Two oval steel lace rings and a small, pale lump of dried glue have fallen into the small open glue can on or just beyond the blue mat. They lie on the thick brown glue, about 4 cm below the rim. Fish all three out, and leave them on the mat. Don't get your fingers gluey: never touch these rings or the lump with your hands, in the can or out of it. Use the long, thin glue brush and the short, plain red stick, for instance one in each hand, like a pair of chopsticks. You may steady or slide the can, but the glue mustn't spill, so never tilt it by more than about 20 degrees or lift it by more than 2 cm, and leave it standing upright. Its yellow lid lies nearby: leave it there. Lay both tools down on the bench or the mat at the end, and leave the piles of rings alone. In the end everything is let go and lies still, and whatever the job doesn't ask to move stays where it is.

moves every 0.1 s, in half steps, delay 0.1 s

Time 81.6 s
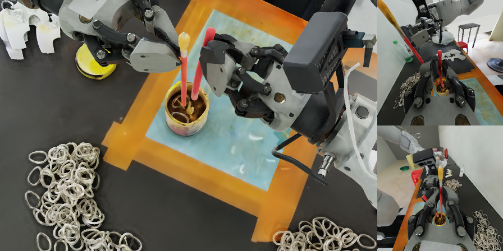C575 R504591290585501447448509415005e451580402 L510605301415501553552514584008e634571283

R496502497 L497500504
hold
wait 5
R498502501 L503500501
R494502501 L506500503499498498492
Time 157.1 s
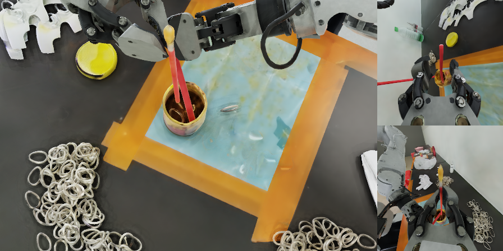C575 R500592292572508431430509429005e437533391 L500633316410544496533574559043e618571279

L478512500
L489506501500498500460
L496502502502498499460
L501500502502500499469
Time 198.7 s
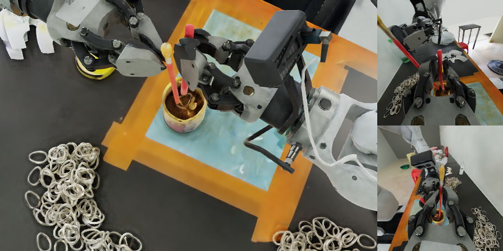C575 R499593291585504448448508415005e439538383 L504608305415500552552512585012e622562275

R488490524 L515486494
R478500545504502503496 L529496492
R473502561 L540500490
R476504553503502501496 L534504491e531500507
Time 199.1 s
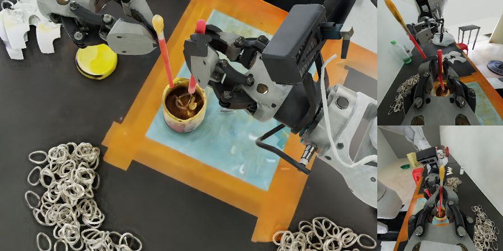C575 R496593298585505448448509415005e438535390 L508606303415499552552513585012e626560274

R475502551509508500496 L534504491e531502508
R472502559515514499496 L538502491
R470500560515516499496 L540502490
R473504561516516501496 L538504491
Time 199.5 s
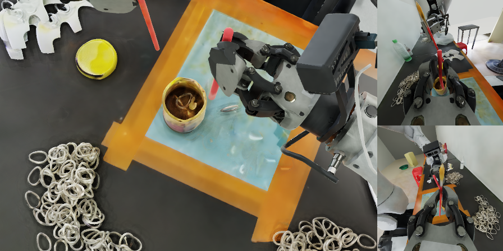C575 R491593310581510442441516421005e437535406 L515606301415499552552513585012e632559275

R471508562518518500496 L538508491
R472510559518518500496 L537508492
R472520555520520499496 L529522496
R473528552522524500496 L523538497
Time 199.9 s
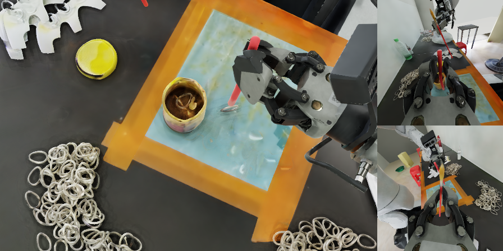C575 R485597322573520435432526432005e442538426 L521607299415499553552513584012e635558276

R483520533515516499496 L514534497
R493518513515518499496 L507546501
R495534507523522501496 L503564501
R499522507513514500496e516506521 L504554503
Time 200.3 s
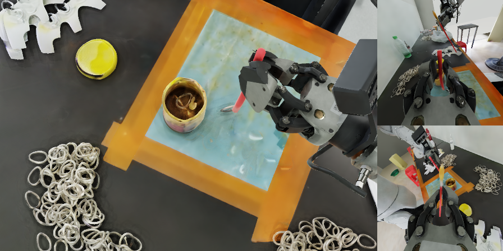C575 R483603327563530428423535447005e448544440 L523616299415499553552513584012e634561277

R501524502515514499496e507496510 L503546501e489530513
R500540500525522501496 L503550501e485536515
R505542504529524499496 L502542504
R504536503529524499496 L502524504
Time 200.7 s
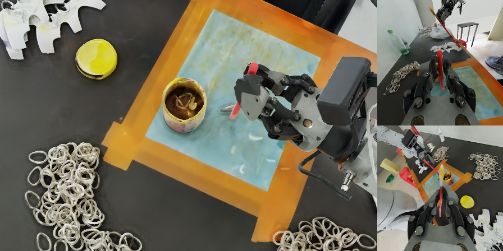C575 R482609327552541425417542464005e451545443 L523624299415500553552512584012e631566279

R505528502529524499496 L501510511
R509518500527524500496 L499506521
R509520500527524500496 L500504527
R511526499527524500496 L501502524
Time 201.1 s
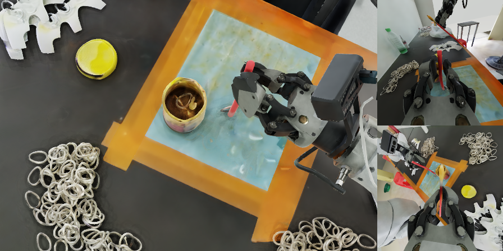C575 R482614326538556427412547490005e451545443 L522625302415500553552513584012e630568280

R512534501530524500496 L502504517
R514538502530522500496 L504504512
R512538501527522500496 L503496505
R508540503527522500496 L504488503
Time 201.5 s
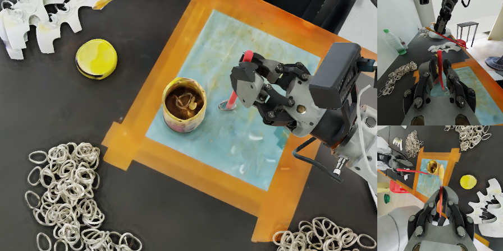C575 R483621326525570433413546517005e445541433 L522624304415500552552513584012e632567280

R506542503530522500496 L503462501
R506542503530520500496 L502442499
R505540504528520501496e477496422 L498428496
R502542504528522501496e485508427 L495428496
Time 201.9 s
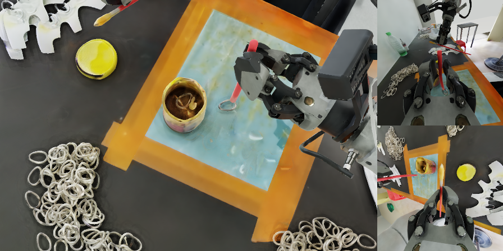C575 R483629326514583446418540541005e439537417 L522615304415500552552512585012e635563279

R504542503530524500496 L486444487
R504540503530524500496 L479462482e502496499
R503540501528522501496 L476484479e491508500
R503540501527522500496 L476496479
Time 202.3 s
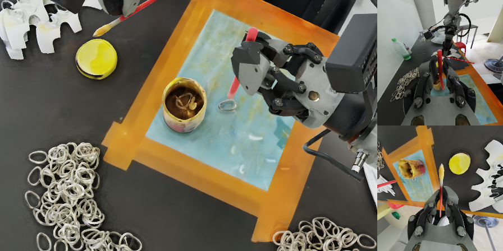C575 R483637327505593463428529563005e437539403 L518606301415499553552513584012e636560278

R502540499527524500496 L483506484
R500540500528524501496 L487502489
R500540500528524501496e511508422 L495500494
R500540500528524501496e515500420 L498502496
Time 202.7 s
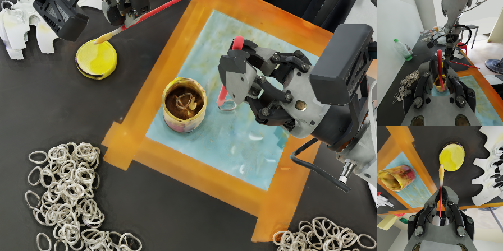C575 R484645328501598482442515580005e438543389 L516606299415499553552512584012e634561277

R495538498526520502496 L501504497
R496534500521516501496
R497524499513512500496
R500520500507506501496e513484460
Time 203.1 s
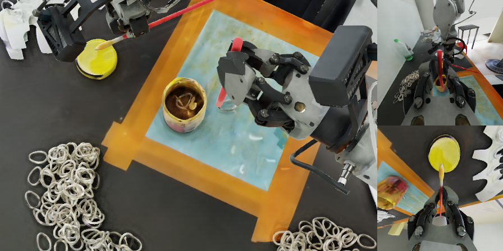C575 R484651328499600497452503588005e441544378 L516606299415500552552512585012e634561277

R500520500505504502496e514474457
R493518504
R494510501
R498510501e509480475
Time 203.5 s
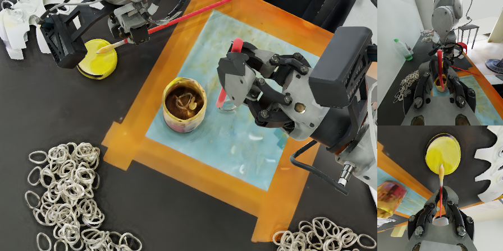C575 R484654327498600499454500589005e443542372 L516606299415500552552512585012e634562277

R499514503e513476469
R492512502
R495512503
R499508503500500500507
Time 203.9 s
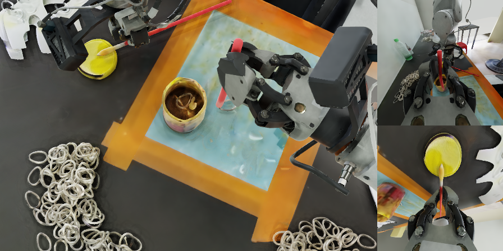C575 R483656327498600499454501589005e444539368 L516606299415500552552512584012e634562277

R500506504e510484479
R499504503502500499514e510482479
R496500500501498502510
R496502500501500502506
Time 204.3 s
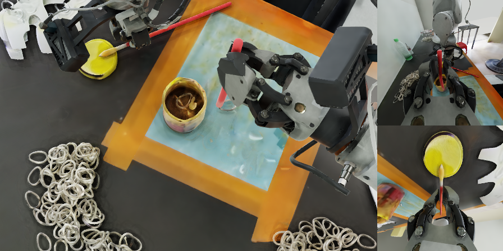C575 R484657327499600499454501589016e445538366 L516607299415500552552512584012e634562277

hold
hold
hold
R501500502500500500504
R501500502500500500505
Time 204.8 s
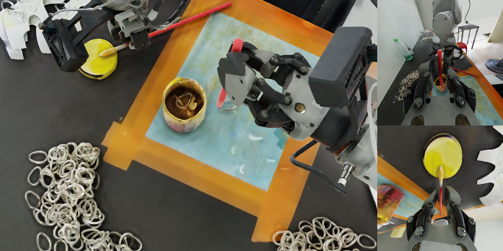C575 R484657328499600499454500589016e445538366 L516607299415500552552512584012e634562277

hold
hold
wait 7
R502502499498502501500
R504504500499504503500
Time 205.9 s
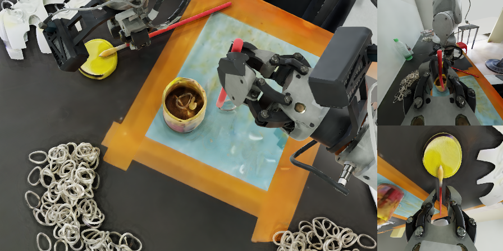C575 R483657327498600498454501589020e446538366 L516607299415500552552512584012e634562277

R508510503499504503500
R508514498
R504514500e511498483
R502510499e510494484
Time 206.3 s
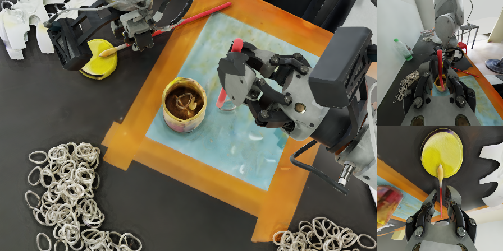C575 R485660328497600498456501590020e446539365 L516607299415500552552512584012e634562277

R496504500499500503486
R497500499499502503486
R499500498498502501493
hold
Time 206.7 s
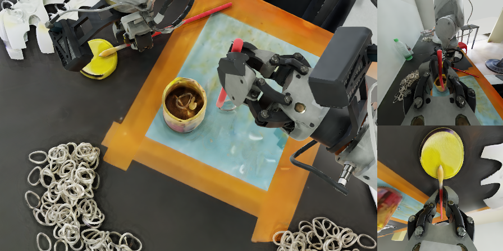C575 R485660328496600498456500590006e447538363 L516607299415500552552512584012e634562277

hold
hold
R500500500500500500494
R500500500500500500494
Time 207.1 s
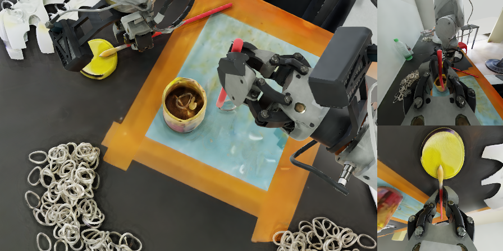C575 R485660328496600497456501590006e447538363 L516607299415500552552512584012e634562277

R500500500500500500495
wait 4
R500486500
R500474500
R498454496494494501495
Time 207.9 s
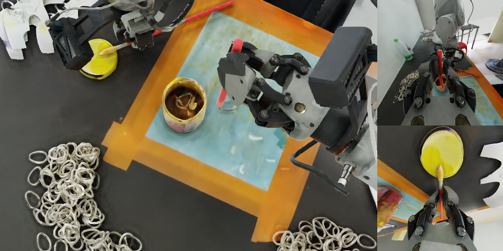C575 R485658328496600498456501590006e446536365 L516607299415500552552512584012e634562277

R498442496488490502495
R498436496480484501495
R497434495474478502495
R497432486472476503495e484452551
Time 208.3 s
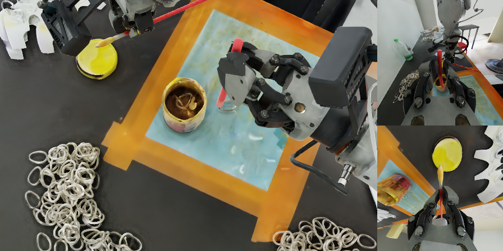C575 R484646327496598483446512583006e443529372 L516607299415500552552512584012e634562277

R497434477471476501495
R495434469471476501495
R492434468472476503495
R494460480483486502495
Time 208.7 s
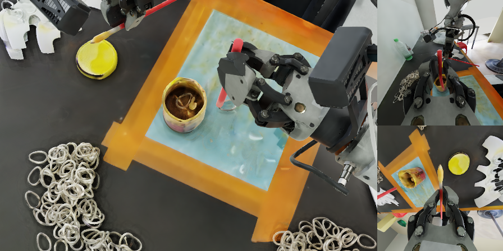C575 R484632320500593463431527568006e441521381 L516607299415500552552512584012e634562277

R494460480485486501495
R496446471476480501495
R494460476483488502495e493492539
R494462480485486501495e494496541
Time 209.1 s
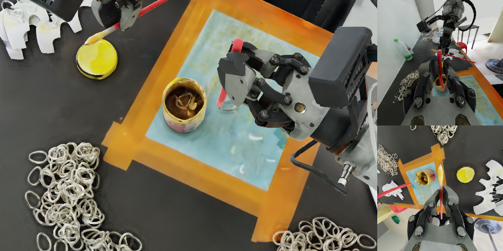C575 R483624316503587451425534556006e440517389 L516607299415500552552512584012e634562277

R498446470476478501495
R493460479483488502495
R493460481483488502495
R496446471476478501495
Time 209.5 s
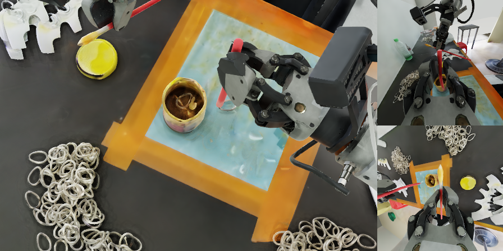C575 R483615311509580440418540541006e440515396 L516607299415500552552512584012e634562277

R493462479483486502495
R490462485483488502495
R495446482476480501495
R494434488472478503495e501516576
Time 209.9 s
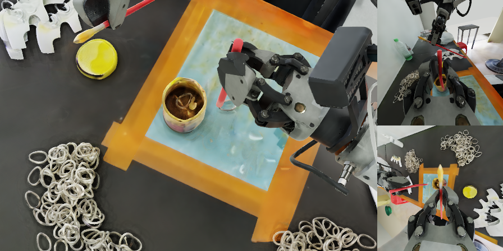C575 R483605306518569430413545522006e440515405 L516607299415500552552512584012e634562277

R495434494472478503495e502528582
R498444496470476500495
R496456497470476502495
R491478500472478503495
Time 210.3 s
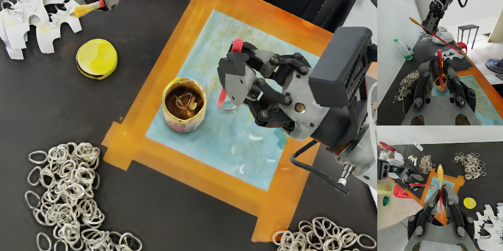C575 R483594305531554421411545495006e440519417 L516607299415500552552512584012e634562277

R494490501471478501495
R496500500471478501495
R498506501474478502495
R510506493474478502495
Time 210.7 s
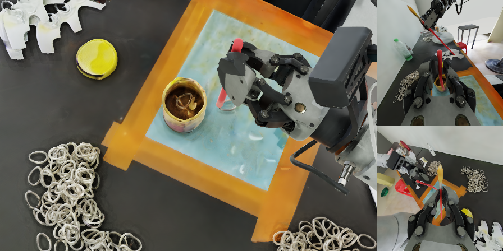C575 R484592305545536418413539470006e440524418 L516607299415500552552512584012e634562277

R520504483474478502495
R535508480474474502495 L495500503
R540510477474474502495 L492500506499502503490
R542510476474474502495 L483498511499506503490
